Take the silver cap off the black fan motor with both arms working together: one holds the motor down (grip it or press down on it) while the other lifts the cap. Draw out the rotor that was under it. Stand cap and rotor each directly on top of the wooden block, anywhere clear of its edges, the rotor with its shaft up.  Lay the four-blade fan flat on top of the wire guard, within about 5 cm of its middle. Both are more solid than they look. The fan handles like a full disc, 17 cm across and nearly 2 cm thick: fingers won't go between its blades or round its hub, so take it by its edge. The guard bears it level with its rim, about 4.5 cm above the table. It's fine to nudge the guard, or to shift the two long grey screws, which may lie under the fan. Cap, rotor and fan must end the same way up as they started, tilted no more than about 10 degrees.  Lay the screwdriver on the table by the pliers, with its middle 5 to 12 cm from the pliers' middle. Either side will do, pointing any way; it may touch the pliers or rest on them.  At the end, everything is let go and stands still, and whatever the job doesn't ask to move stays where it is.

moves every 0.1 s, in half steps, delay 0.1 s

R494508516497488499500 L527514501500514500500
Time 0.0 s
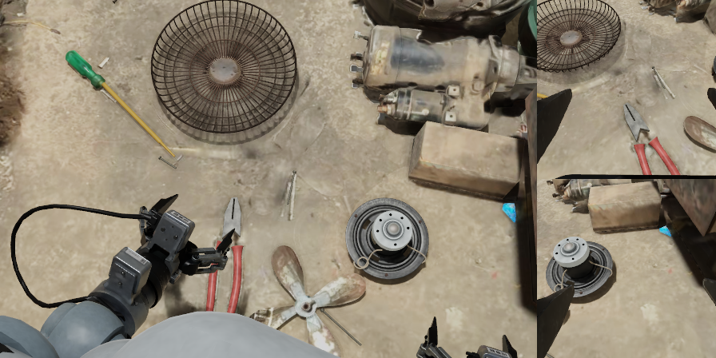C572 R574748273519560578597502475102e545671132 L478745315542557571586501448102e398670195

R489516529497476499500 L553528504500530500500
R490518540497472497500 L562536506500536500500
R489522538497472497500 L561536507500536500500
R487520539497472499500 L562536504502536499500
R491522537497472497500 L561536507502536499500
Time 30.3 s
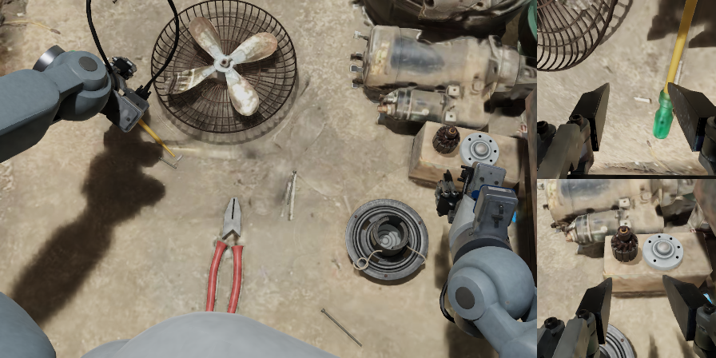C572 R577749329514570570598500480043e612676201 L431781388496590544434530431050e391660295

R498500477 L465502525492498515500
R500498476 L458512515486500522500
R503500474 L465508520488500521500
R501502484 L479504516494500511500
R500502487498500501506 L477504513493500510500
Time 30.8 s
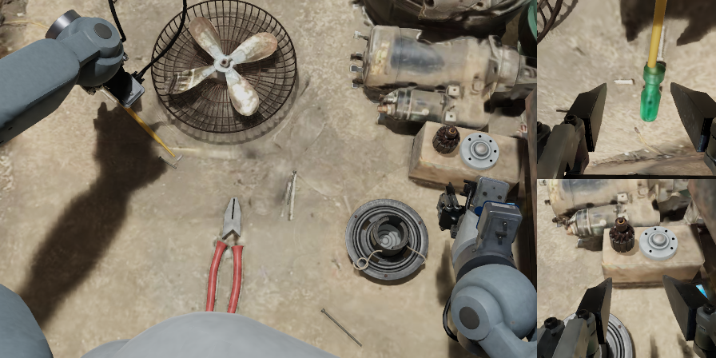C572 R577748325514570570598500480044e614674197 L424782392484592536431515429051e398662301

R501502484498500501506 L476506509492500510500
R501502484497500499505 L481502511493500510500
R500504487 L480502509493500510500
R500502487 L482504508493500510500
R502504486 L483504510495500509500
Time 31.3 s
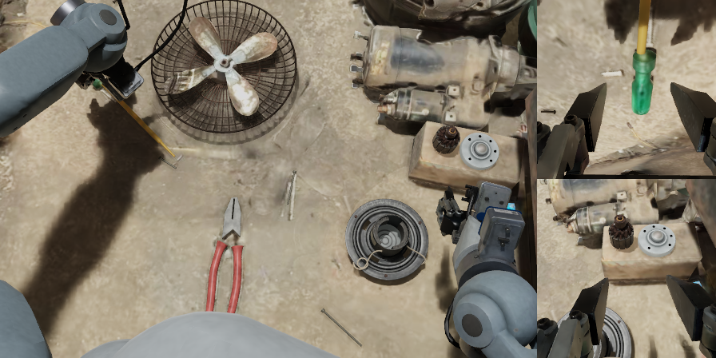C572 R577747322514570570598500480050e614673196 L419783394476592530430505429051e403663304

R500504487 L482504508495500509500
R501504488 L485502505496500506500
R501506493 L491500504
R502506495 L495500503
R502506495
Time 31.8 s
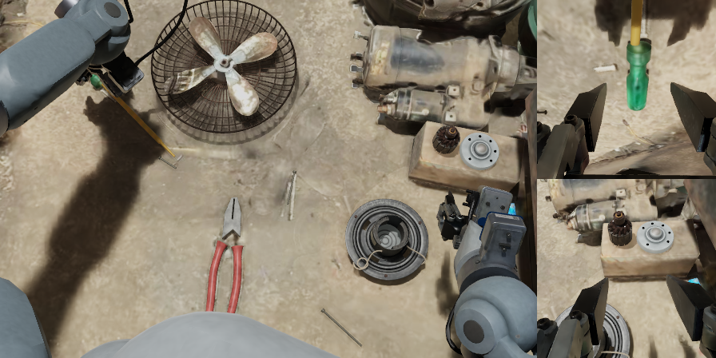C572 R577746321514570570598500480050e615672194 L417784395473592528430501428051e407665306

R503506497
R503506497
R501506497
R500506496
R500504496
R501506497
R501506497
R500506496
R500506496
R501506497
R501506497 L492522506502500504500
R500506496 L484544512504500505500
R500506496 L480556514504500505500
R501506497 L470556512503498507500
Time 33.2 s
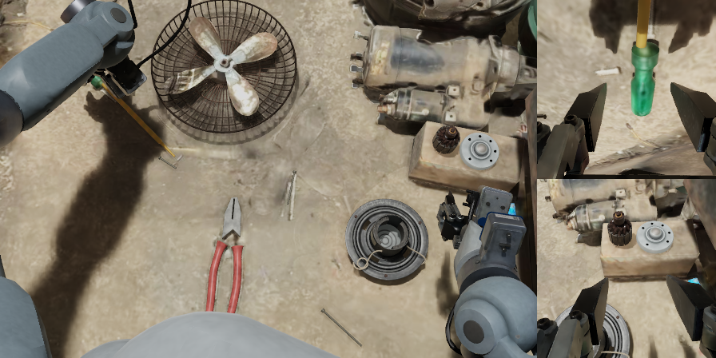C572 R577746321514570570598500480050e615672194 L416791397471591530429501429051e413668307

R501506497 L473544508503498505490
R500506496 L479532507501498502490
R500506496 L484514508501498502461
R501506497 L488502503501498502466
R501506497 L499498503500500500476
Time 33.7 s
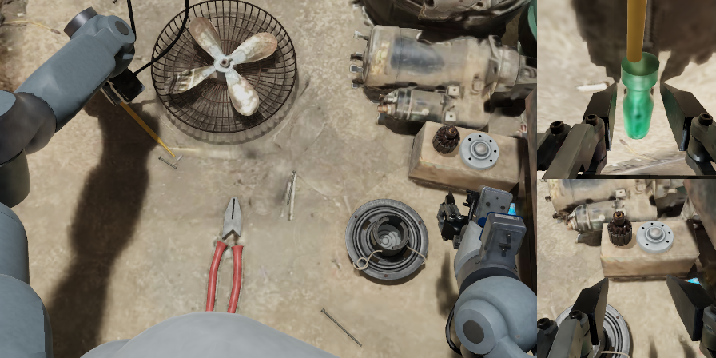C572 R577746321514570570598500480050e615672194 L412798399469590531430500429026e422672308

R500506496 L501500502500500500485
R500506496 L499500503502500499485
R501506497 L498500501502500499485
R501506497 L501488502
R500506496 L500476500
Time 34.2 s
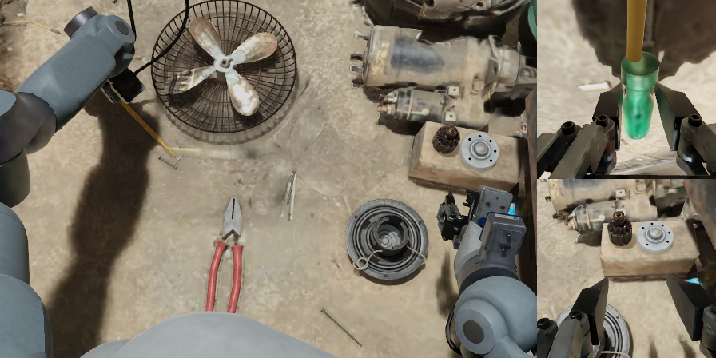C572 R577746321514570570598500480050e615672194 L412797399469590531430500429026e419671307

R500506496 L501444502
R501506497 L505420502
R501506497 L511408504
R500506496 L520408504
R500506496 L520446504
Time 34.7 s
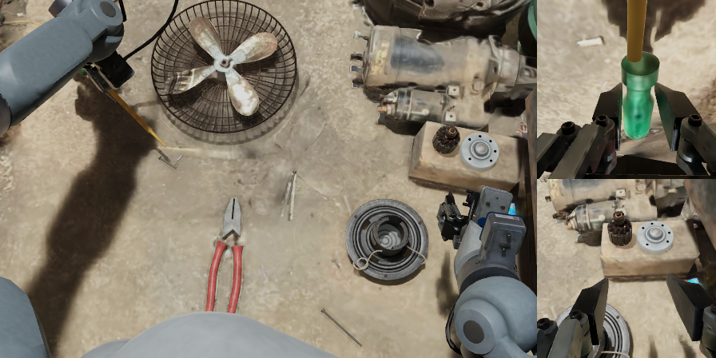C572 R577746321514570570598500480050e615672194 L410779398468590530430499428026e407664306

R501506497 L513482505
R501506497 L508500498
R500506496
R500506496
R501506497
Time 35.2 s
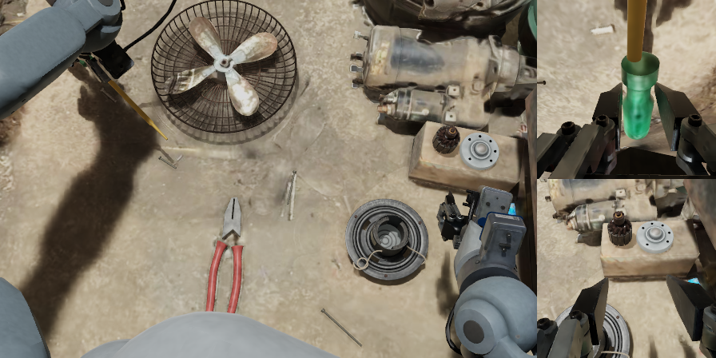C572 R577746321514570570598500480050e615672194 L412776399469590531430500429026e403661306

R501506497
R500506496
R500506496
R501506497
R501506497
R500506496
R500506496
R501506497 L517500479500508500490
R501506497 L535500457500516500490
R500506496 L548502442498522501490
R500506496 L553504442498524501490
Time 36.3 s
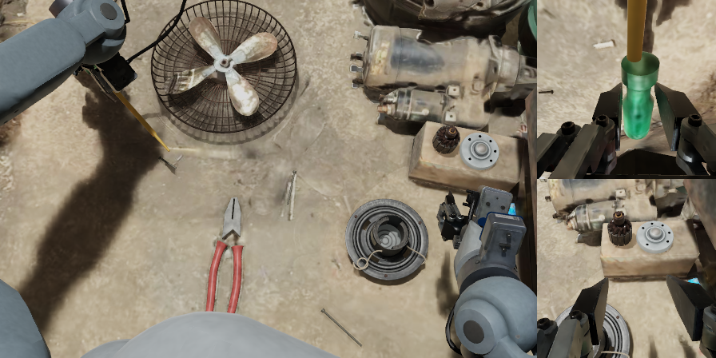C572 R577746321514570570598500480050e615672194 L417776392471590534424500435026e399659303

R501506497 L551502443500524500490
R501506497 L550502442499522498490
R500506496 L550502442499522498490
R500506496 L552502445500522500490
R501506497 L551502443500522500490
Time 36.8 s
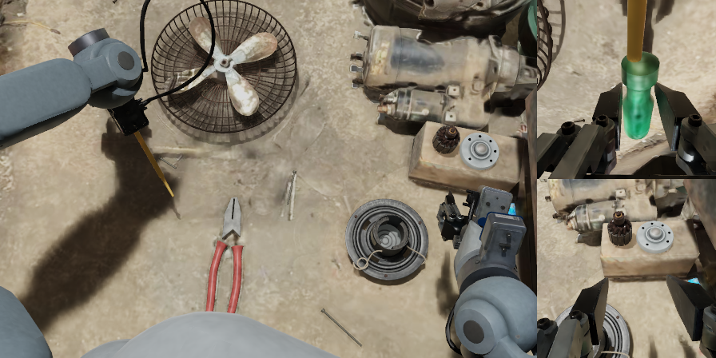C572 R577746321514570570598500480050e615672194 L429777379478590538413500450026e392657299

R501506497 L550502442500522500490
R500506496 L547502441500522500490
R500506496 L548502442499522498490
R501506497 L548502442499522498490
R501506497 L548502442500522500490
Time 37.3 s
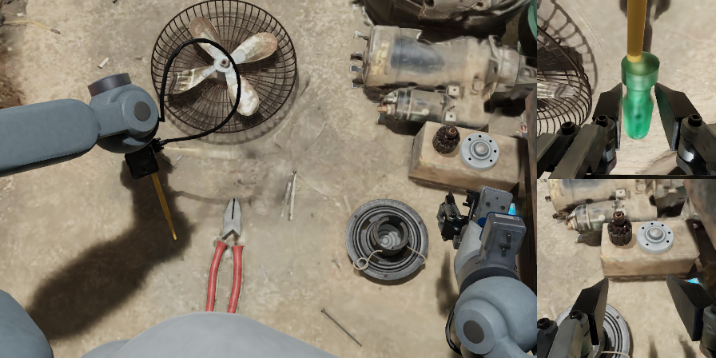C572 R577746321514570570598500480050e615672194 L440777365486590542406500467026e389656296

R500506496 L550502442498522501490
R500506496 L547502441498522501490
R501506497 L546500443500522500490e493508485
R501506497 L545502440500522500490e495510485
R500506496 L549504440499522498490
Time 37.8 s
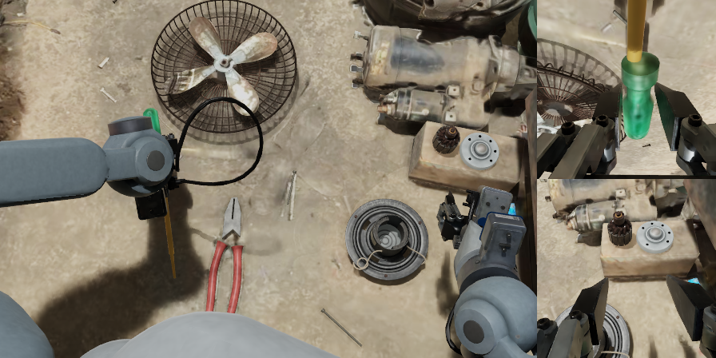C572 R577746321514570570598500480050e615672194 L452777351493590544401500485026e388657295

R500506496 L550504442499522498490
R501506497 L548516442497522499490
R501506497 L545528444498522501490
R500506496 L530548460500514500490
R500506496 L519562474
